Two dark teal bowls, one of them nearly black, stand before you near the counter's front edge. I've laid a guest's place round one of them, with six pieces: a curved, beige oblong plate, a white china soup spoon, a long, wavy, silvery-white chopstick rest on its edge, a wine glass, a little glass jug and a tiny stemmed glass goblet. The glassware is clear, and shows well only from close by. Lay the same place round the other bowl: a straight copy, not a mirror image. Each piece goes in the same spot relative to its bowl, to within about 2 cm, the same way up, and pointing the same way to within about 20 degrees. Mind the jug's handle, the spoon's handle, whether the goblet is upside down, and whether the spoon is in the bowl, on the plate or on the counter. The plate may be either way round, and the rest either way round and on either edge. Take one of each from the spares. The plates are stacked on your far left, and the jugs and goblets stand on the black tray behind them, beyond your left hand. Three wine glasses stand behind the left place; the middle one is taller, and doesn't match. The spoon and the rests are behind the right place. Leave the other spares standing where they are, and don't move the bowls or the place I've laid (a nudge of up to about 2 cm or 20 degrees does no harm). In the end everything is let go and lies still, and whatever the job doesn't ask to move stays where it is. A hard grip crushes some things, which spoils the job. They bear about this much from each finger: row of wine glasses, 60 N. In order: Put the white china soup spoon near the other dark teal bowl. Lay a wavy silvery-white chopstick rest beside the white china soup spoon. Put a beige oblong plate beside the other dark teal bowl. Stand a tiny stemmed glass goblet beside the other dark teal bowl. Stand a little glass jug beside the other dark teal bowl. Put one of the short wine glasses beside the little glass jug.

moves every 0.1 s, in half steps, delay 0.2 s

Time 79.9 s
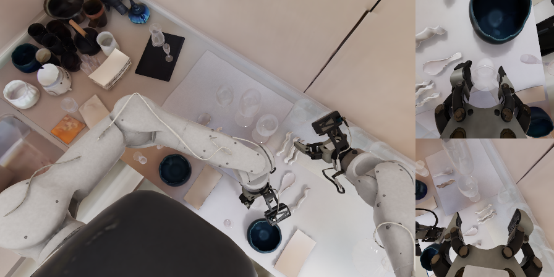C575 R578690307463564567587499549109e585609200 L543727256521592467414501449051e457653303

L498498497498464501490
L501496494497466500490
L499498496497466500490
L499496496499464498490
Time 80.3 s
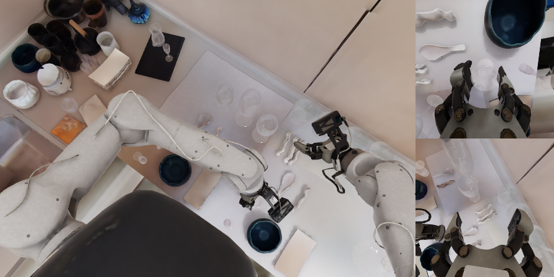C575 R578690307463564567587499549109e585609200 L544727257529592473430501428051e454655304

L499498496500464500490
L499498496498466501490
L500498497497466500490e489530488
L500498497499466498490e489532485
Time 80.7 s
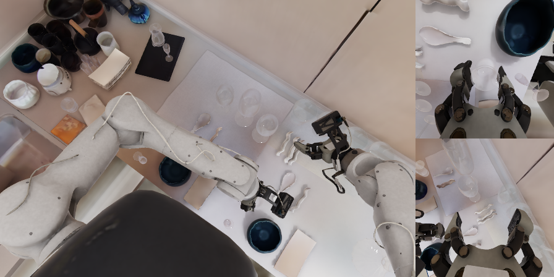C575 R578690307463564567587499549109e585609200 L544727257535592482452501412051e451659303

L499500496499464498490
L501500494499466498490
L501500492497466500490
L501500494498466501490
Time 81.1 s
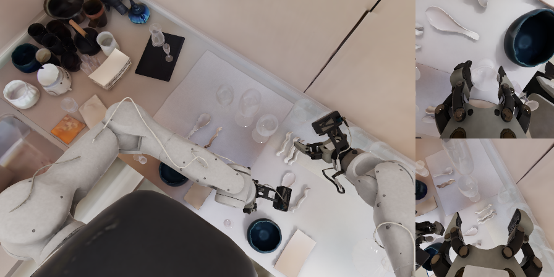C575 R578690307463564567587499549109e585609200 L544727258539592493478502403051e450663301

L501502494500466500490
L501504494499466498490
L500504493497482500490
L500502493
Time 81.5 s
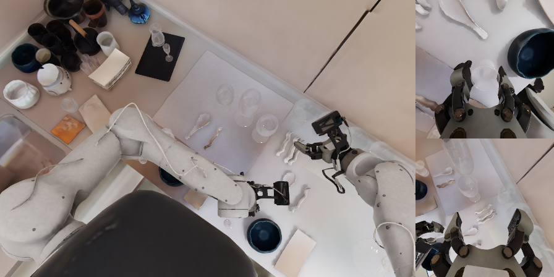C575 R578690307463564567587499549109e585609200 L544728258540592503505501400051e451666298

hold
hold
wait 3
L500500500500500500521
L500500500500500500521
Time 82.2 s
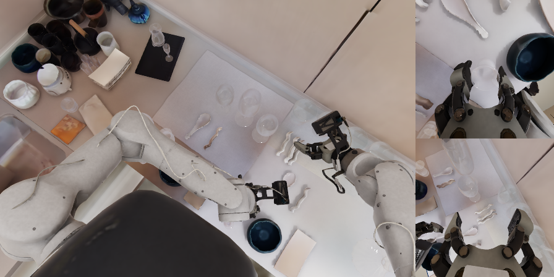C575 R578690307463564567587499549109e585609200 L544728257540592503506501400051e451667297

L500500500500500500518
L500500500500500500505
hold
hold
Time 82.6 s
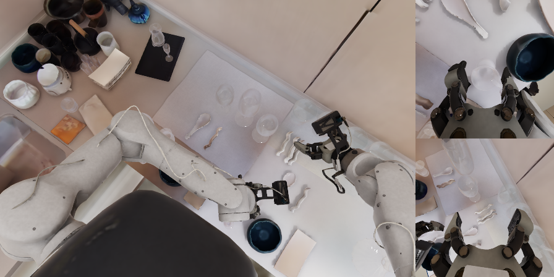C575 R578690307463564567587499549109e585609200 L544728257540592503506501400071e451667297

hold
L494482499
L487464499
L483442500
L478432501
L488452501
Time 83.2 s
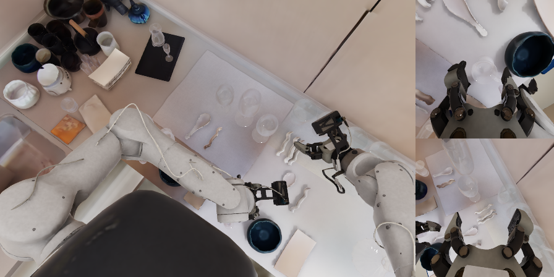C575 R578690307463564567587499549109e585609200 L542722257539592503506500400071e451665299

R490504503 L491450501
R478508504 L487440502
R475508503 L494440502
R462512505 L484452519503500488500e472464530
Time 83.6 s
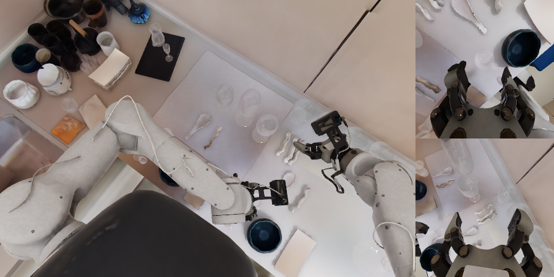C575 R576691308464564568587498548109e585609200 L539711256539592502506500400071e449660303

R450518509 L471458536505500476500e437474539
R434522508 L459470552508500474500
R436522507 L453484554507498475500
R436522507e501516512 L450490554505498486500
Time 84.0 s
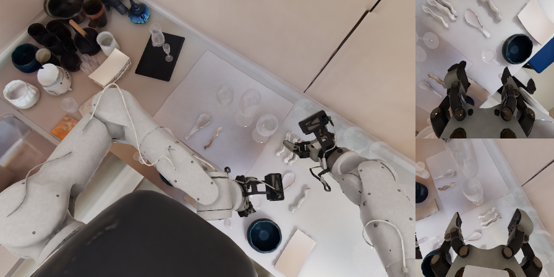C575 R568694309464564568588498548109e584609202 L535702262551586505506503400071e441655308

R437522509e501520512 L448490555508498497500
R461514504 L455486557509498499500
R486506501 L455484557509498499500e431492503
L455484557509496499500e428492500
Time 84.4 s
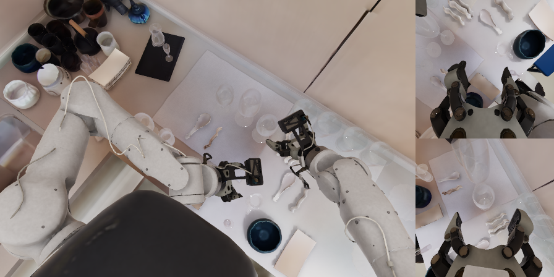C575 R557697311463564568587499549109e584611204 L525701273556582510507507400071e423654312

L454488556509496499500
L454488556
L452486557501500502500
L453486558
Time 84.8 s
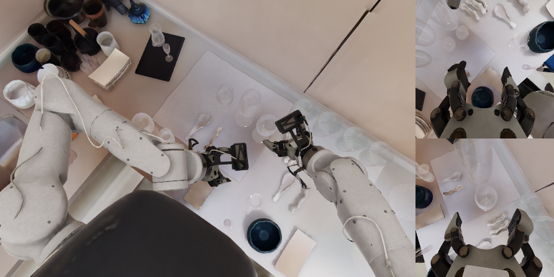C575 R557697311463564568587499549109e584611204 L516698284557581515508513401071e410650311

L455486560500498503500
L452488557498498504500
L453486558498498504500
L458486558495498504500
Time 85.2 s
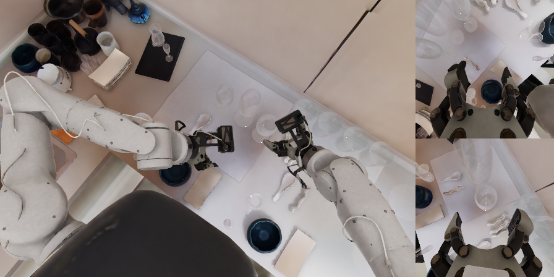C575 R557697311463564568587499549109e584611204 L505695296554583513506511401071e395644309

L465488550495498504500e460484482
L472490543497496502500e469490485
L482496523
L486496518497498502500
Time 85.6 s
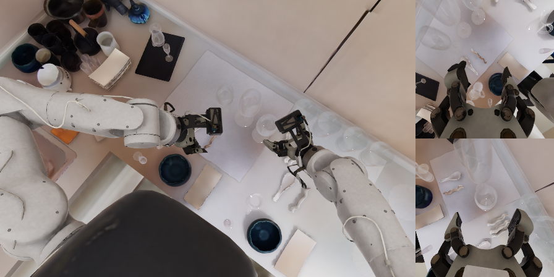C575 R557697311463564568587499549109e584611204 L499693304553584510507508401071e387640306

L486496518495500504500
L485496523495498504500
L487496519
L489496515497500502500
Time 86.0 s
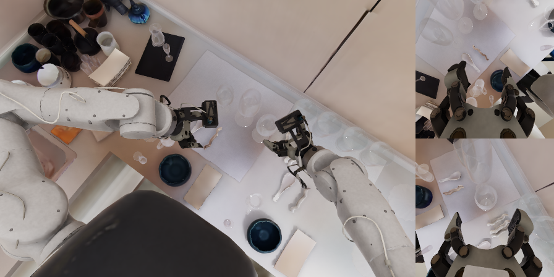C575 R557697311463564568587499549109e584611204 L497693307551586507507504400071e385639305

L491496514
L490494517497498502500
L489494515
L494496512
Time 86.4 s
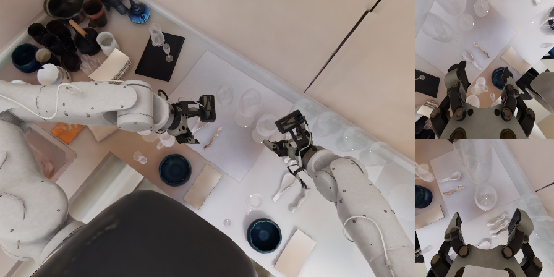C575 R557697311463564568587499549109e584611204 L494692309549587505506502400071e384638304

L497498507
hold
hold
hold
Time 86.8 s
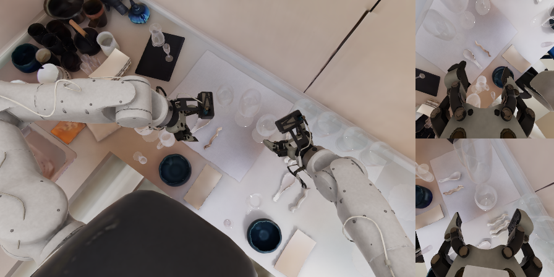C575 R557697311463564568587499549109e584612205 L494692310549587505507502400071e383637304

R496510508
R490522517
R482536526
R478544531
R477550534
R476550535
